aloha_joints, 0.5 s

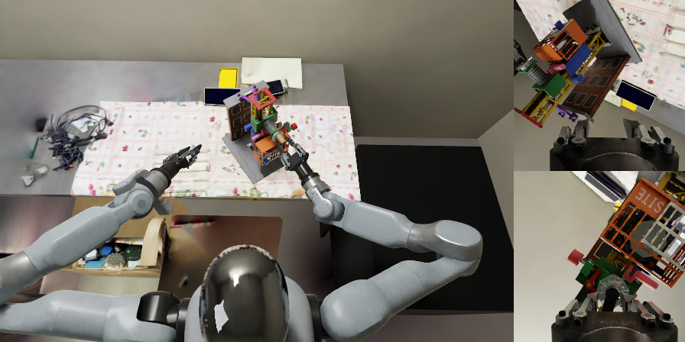R joints 18 25 -80 116 -141 -8 -38, 576 -113 255, 87 48 1, -40 74 -55, 33. L joints -99 -21 135 -130 39 5 17, 520 177 304, 80 -40 -45, 14 85 -51, 50. Camera -1 -19 1221, 43 -1 -90, -2 -100 0
[-1.720, -0.366, 2.350, -2.262, 0.679, 0.079, 0.291, 0.49, 0.319, 0.440, -1.396, 2.025, -2.458, -0.136, -0.670, 0.32]

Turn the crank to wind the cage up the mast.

[-1.720, -0.366, 2.350, -2.262, 0.679, 0.079, 0.291, 0.49, 0.275, 0.351, -1.383, 2.088, -2.215, -0.361, -0.574, 0.34]
